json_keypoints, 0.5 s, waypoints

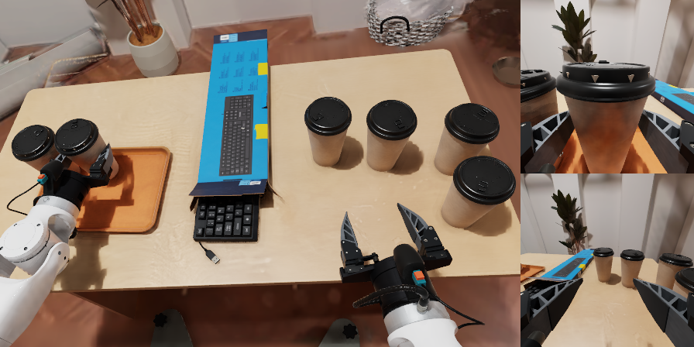R 388 -301 162, 96 20 -20, 21 -98 0, 82. L 575 280 92, 99 1 -14, 1 -100 0, 75. Camera 138 -210 703, 51 15 -84, 7 -99 -13
{"right": {"points": [273.3, -325.0, 185.2, 377.9, -250.6, 161.8, 399.0, -350.7, 161.7]}, "left": {"points": [456.5, 279.3, 109.5, 575.6, 232.7, 92.2, 575.0, 327.3, 92.2]}}

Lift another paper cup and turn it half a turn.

{"right": {"points": [260.8, -365.4, 141.4, 379.9, -316.2, 120.4, 377.9, -419.3, 120.4]}, "left": {"points": [458.7, 281.7, 99.2, 577.7, 239.8, 82.4, 577.3, 324.5, 82.3]}}
